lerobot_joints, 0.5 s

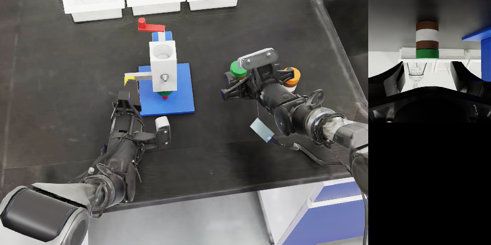R joints 13 130 -79 -1 -17 2, 586 -169 78, 87 20 -44, -22 97 0, 65. L joints -28 132 -66 -17 -63 98, 537 87 126, 98 -22 1, -1 -1 100, 20. Camera 13 50 819, 52 -7 -85, -14 -99 0
{"right_j1.pos": 13.0, "right_j2.pos": 129.6, "right_j3.pos": -79.1, "right_j4.pos": -1.4, "right_j5.pos": -17.3, "right_j6.pos": 2.3, "right_grip.pos": 73, "left_j1.pos": -28.3, "left_j2.pos": 132.3, "left_j3.pos": -66.2, "left_j4.pos": -17.0, "left_j5.pos": -63.3, "left_j6.pos": 98.5, "left_grip.pos": 22}

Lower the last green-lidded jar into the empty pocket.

{"right_j1.pos": 13.0, "right_j2.pos": 134.8, "right_j3.pos": -84.6, "right_j4.pos": -0.5, "right_j5.pos": -16.9, "right_j6.pos": 1.1, "right_grip.pos": 74, "left_j1.pos": -28.4, "left_j2.pos": 132.4, "left_j3.pos": -66.5, "left_j4.pos": -18.3, "left_j5.pos": -63.3, "left_j6.pos": 98.9, "left_grip.pos": 20}
